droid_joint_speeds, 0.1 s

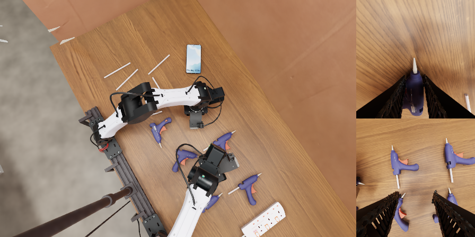R joints 30 96 73 -51 15 37, 348 -105 130, 40 -8 -91, -16 -99 1, 62. L joints -15 131 100 -62 0 103, 412 147 14, -5 1 -100, -88 47 5, 30. Camera 218 -18 999, 11 17 -98, 85 -52 1

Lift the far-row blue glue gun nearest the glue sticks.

[0.00, 0.00, 0.00, 0.00, 0.00, 0.00, 0.30, -0.01, 0.02, 0.14, -0.13, 0.02, -0.76, 1.00]
